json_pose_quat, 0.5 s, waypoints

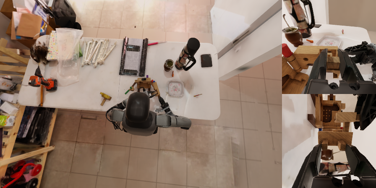R 190 -144 66, 81 59 3, -4 0 100, 43. L 206 -89 131, 39 -91 -14, -92 -38 -6, 19. Camera -8 -13 1044, 21 3 -98, 12 -99 -1
{"right": {"position": [0.190, -0.144, 0.066], "rotation": [0.333, 0.308, 0.624, 0.637], "gripper": 0.043}, "left": {"position": [0.206, -0.089, 0.131], "rotation": [0.346, 0.618, -0.434, 0.556], "gripper": 0.019}}

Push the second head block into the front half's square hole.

{"right": {"rotation": [0.332, 0.308, 0.624, 0.637], "gripper": 0.029}, "left": {"position": [0.209, -0.088, 0.131], "rotation": [0.347, 0.619, -0.435, 0.554], "gripper": 0.005}}
